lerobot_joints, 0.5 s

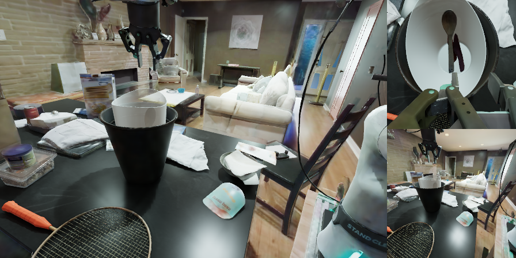R joints 12 1 7 -101 -23 111 -92, 613 115 458, 29 -28 -91, -86 -49 -12, 43. Camera 159 505 522, 52 -74 -41, -80 -59 6
{"j1.pos": 11.5, "j2.pos": 1.1, "j3.pos": 7.0, "j4.pos": -100.6, "j5.pos": -23.2, "j6.pos": 111.5, "j7.pos": -91.8, "grip.pos": 48}

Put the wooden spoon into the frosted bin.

{"j1.pos": 11.6, "j2.pos": 1.6, "j3.pos": 7.1, "j4.pos": -100.2, "j5.pos": -23.9, "j6.pos": 112.1, "j7.pos": -90.5, "grip.pos": 47}
